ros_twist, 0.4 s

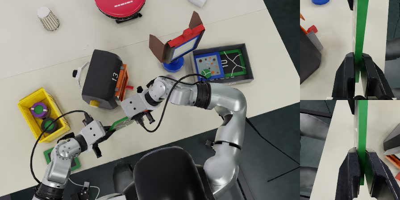R 232 32 161, -18 65 -74, 97 26 -1, 7. L 213 105 139, 21 -80 -57, -97 -26 0, 7. Camera 81 20 955, 23 -7 -97, -28 -96 0

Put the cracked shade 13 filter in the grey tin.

right_twist: {linear: {x: -0.001, y: -0.001, z: -0.001}, angular: {x: -0.01, y: 0.00, z: 0.01}}
right_gripper: {position: 0.000}
left_twist: {linear: {x: -0.001, y: 0.000, z: 0.001}, angular: {x: 0.00, y: 0.02, z: 0.00}}
left_gripper: {position: 0.030}
